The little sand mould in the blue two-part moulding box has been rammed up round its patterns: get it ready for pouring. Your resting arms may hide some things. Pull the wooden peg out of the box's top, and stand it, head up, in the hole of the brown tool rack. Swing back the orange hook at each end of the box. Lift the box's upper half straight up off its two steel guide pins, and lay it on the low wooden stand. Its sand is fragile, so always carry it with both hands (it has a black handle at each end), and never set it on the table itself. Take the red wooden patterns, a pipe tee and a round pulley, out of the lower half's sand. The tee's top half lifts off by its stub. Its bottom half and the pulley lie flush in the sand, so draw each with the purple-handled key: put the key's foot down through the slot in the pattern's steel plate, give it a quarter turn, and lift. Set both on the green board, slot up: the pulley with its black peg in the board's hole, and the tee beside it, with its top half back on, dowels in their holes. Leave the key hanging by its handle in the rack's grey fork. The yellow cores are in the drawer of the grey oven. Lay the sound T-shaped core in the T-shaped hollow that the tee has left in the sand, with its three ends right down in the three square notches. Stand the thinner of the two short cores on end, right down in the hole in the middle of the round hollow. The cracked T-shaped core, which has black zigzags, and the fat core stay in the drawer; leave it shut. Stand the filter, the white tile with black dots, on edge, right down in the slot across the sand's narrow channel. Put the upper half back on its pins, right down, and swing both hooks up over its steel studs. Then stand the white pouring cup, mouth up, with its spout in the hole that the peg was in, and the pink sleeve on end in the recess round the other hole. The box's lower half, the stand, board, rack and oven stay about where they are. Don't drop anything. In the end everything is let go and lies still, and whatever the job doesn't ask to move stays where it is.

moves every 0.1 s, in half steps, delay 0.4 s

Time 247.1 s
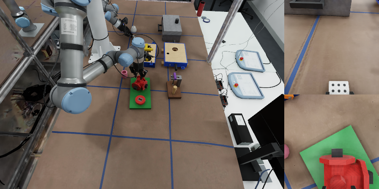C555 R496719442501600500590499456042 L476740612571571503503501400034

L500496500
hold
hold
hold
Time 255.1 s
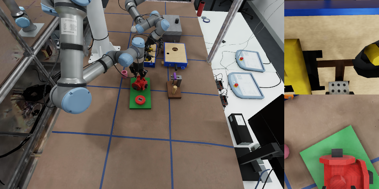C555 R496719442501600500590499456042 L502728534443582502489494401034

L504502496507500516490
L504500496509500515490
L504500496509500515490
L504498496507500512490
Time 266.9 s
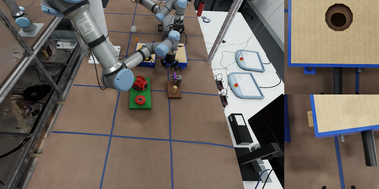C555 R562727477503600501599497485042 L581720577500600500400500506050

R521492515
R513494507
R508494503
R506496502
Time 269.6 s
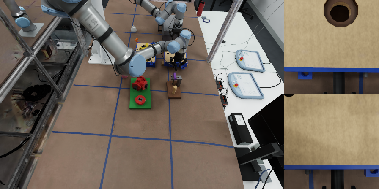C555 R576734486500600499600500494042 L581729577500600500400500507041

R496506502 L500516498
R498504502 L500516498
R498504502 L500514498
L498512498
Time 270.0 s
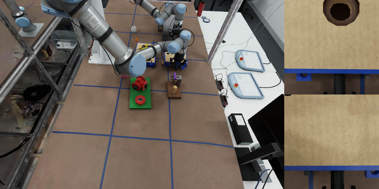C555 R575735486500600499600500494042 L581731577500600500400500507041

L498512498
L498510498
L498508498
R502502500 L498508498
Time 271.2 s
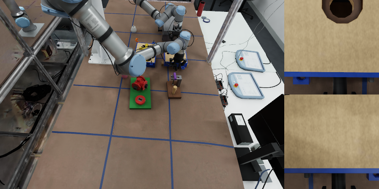C555 R575736486500600499600500494042 L581735577500600500400500507041

L498504498
R500500500500500500460 L498502498500500500460
R500500500500500500460 L500502498500500500460
R500500500500500500460 L500502500500500500460
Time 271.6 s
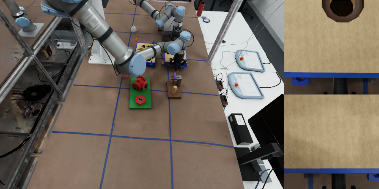C555 R575736486500600499600500494042 L581736577500600500400500507041

hold
R500500500500500500470 L500500500500500500467
R500500500500500500478 L500500500500500500478
R500500500500500500478 L500500500500500500478
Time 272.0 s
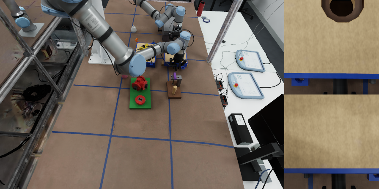C555 R575736486500600499600500494030 L581736577500600500400500507034

R500500500500500500478 L500500500500500500478
hold
hold
hold
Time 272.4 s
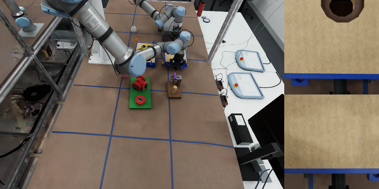C555 R575736486500600499600500494022 L581736577500600500400500507022

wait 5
R500492500 L500492500
R500484500 L500484500
R500472500 L500472500
R500462500 L500460500
R502454500 L502452500
R502450498 L502448500
R502448498 L502448500
R502448498 L502446500
R500452500 L500450500
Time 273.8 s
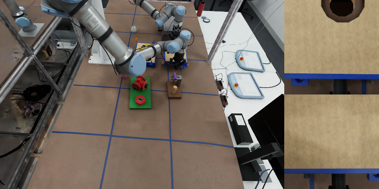C555 R575733486500600499600500494022 L581733577500600500400499506022

R496454500 L496452500
R490454501 L490452501
R486454501 L486452501
R482452501 L482452501
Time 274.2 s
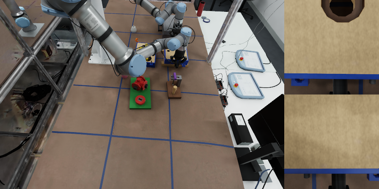C555 R575727486500600499600500494022 L581727577500600500400499506022

R480452501 L482452501
R484462501 L484460501
R476472502 L478470501
R470480502 L472480502
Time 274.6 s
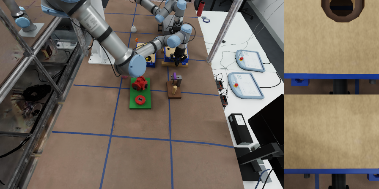C555 R574722487500600499600500494022 L580722577500600500400499506022

R462486503 L464486502
R454492503 L458490503
R450494505 L454494505
R450496505500502500490 L454494505
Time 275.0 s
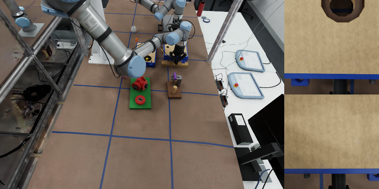C555 R572718487500600499600500494022 L578718577500600500400500507022

R448496506 L454494505500502500490
R448496506 L454494505
R448496506 L452496505
R448498504 L452496503
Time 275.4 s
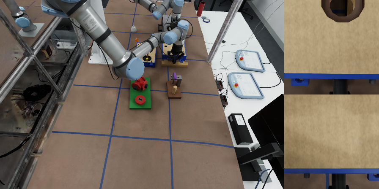C555 R566717487500600499600500494022 L573717577499600500400499507022

R450498503 L452496503
R450498503 L452498503
R450498503 L452498503
R450498505 L452498503
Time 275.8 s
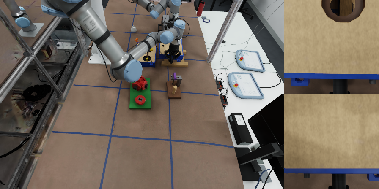C555 R560717488500600499600500493022 L567716578500600500400500507022

R454500505 L458498505
R454500505 L458498505
R454500505 L458496505500502500490
R452498505500502500490 L456496505
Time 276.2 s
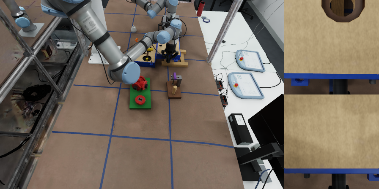C555 R554716488500600499600500493022 L562716578500600500400500507022

R450498505 L454496503
R450498505 L452496503
R448498504 L452498503
R448498504 L452498503
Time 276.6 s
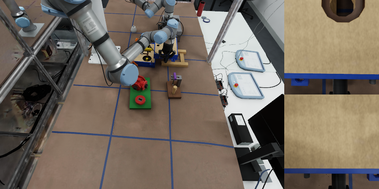C555 R549716489500600499600500493022 L557716579499600500400499508022

R454498503 L456498503
R454498505 L456498503
R454498505 L456498503
R452498505 L456498505498502500490
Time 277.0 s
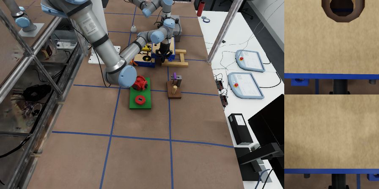C555 R543716489500600499600500492022 L551716580500600500400500508022

R452498505 L454496505
R450498505 L454496503
R450498505 L452496503
R450498503 L452496503
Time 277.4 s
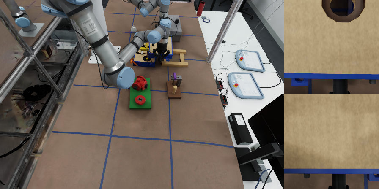C555 R538716490500600499600500492022 L546716580499600500400499508022

R454498503500502500490 L458496503
R454498505 L458496503
R454498505 L458498503
R452500505 L454498503
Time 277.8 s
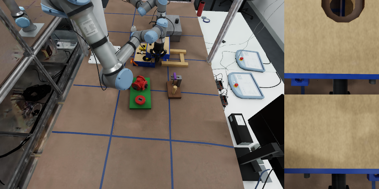C555 R532716490500600499600500492022 L540716581499600500400499509022

R450498505 L454498503
R450498505 L452496503500502500490
R450498505 L452496503
R450498505 L452496503
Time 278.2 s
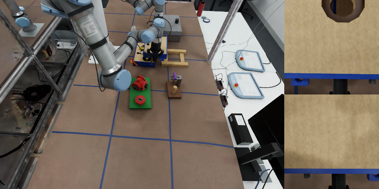C555 R527716491500600499600500491022 L535716581499600500400499509022

R456498503 L456496503
R454498503 L456496503
R454498503 L456496503
R452498505502502500490 L456496503
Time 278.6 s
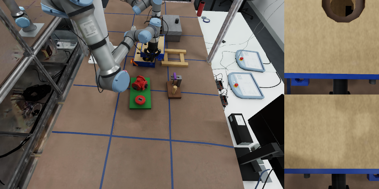C555 R521716491500600499600500491022 L530716582499600500400499509022

R454498505 L456496503
R454498505 L458498503
R458498505 L460498503
R462498505 L464498502
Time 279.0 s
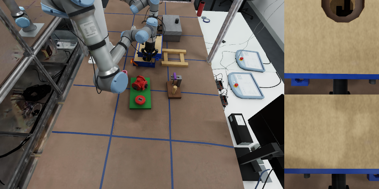C555 R515716492500600499600500491022 L525716582499600500400499510022

R466498504 L466496502
R468498504 L470496502500502500490
R470498504 L472496502
R478498501 L480496501
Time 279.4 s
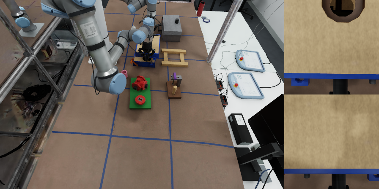C555 R510716492500600499599500490022 L520716582499600500400499510022

R484502501 L486502501
R490506501 L492506501
R494510500 L494510500
R498512500 L498512500
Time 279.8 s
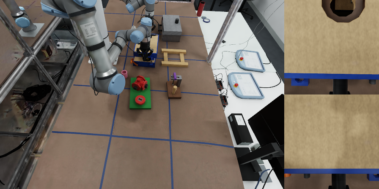C555 R507716493500600499599500490022 L516716583499600500401499510022

R498514500 L498514500
R500514500 L500514500
R500512500 L500512500
R500510500 L500510500
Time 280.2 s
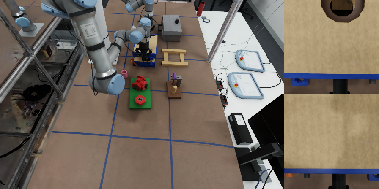C555 R505717493500600499599500490022 L515716583499600500401499511022

R500510500 L500508500
R500510500 L500508500
R500508500 L500508500
R500508500 L500508500
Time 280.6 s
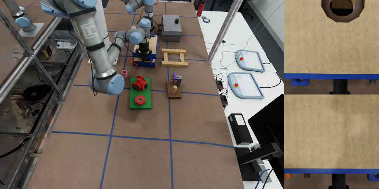C555 R505718493500600499599500490022 L515718583500600500401499511022

R500508500 L500508500
R500508500 L500508500
R500508500 L498508500
R500506500 L498506500
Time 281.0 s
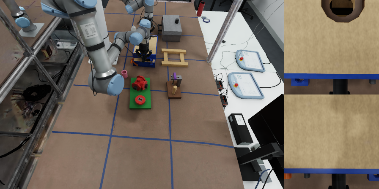C555 R505719493500600499599500490022 L515719583500600500401499511022

R500506500 L498506500
R500506500 L500506500
R500508500 L500506500
R500508500 L500506500
